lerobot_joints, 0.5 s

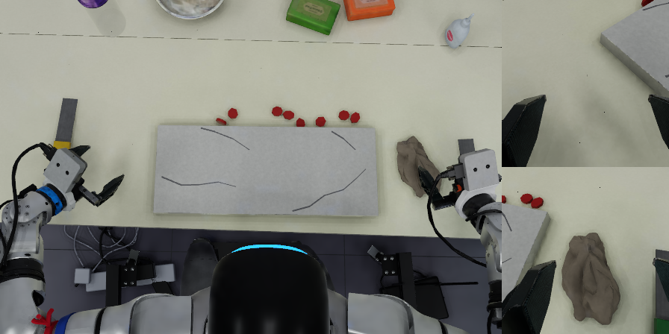R joints 29 -74 -22 -9 66 22 22, 248 -317 89, 75 20 -63, 25 -97 -1, 77. L joints 18 82 2 12 -58 -5 -48, 254 291 69, 64 -53 -56, -64 -77 0, 80. Camera 76 23 921, 20 0 -98, 0 -100 0
{"right_j1.pos": 28.6, "right_j2.pos": -74.2, "right_j3.pos": -22.3, "right_j4.pos": -9.0, "right_j5.pos": 65.6, "right_j6.pos": 22.2, "right_j7.pos": 22.0, "right_grip.pos": 95, "left_j1.pos": 18.3, "left_j2.pos": 82.2, "left_j3.pos": 2.3, "left_j4.pos": 12.0, "left_j5.pos": -58.3, "left_j6.pos": -4.7, "left_j7.pos": -48.1, "left_grip.pos": 98}

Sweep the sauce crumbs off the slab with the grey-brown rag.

{"done": true}
